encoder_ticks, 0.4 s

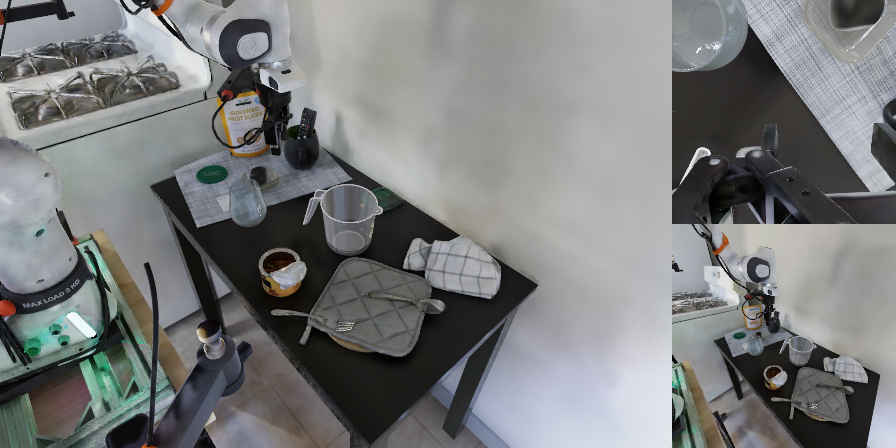R joints 25 11 -14 -129 5 140 54, 532 107 167, 1 3 -100, 73 69 2, 60. Camera 86 -670 691, 47 59 -66, 78 -63 -1
2331,2168,1889,579,2109,3646,2658,60

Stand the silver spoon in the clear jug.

2276,2147,1863,567,2144,3603,2559,60
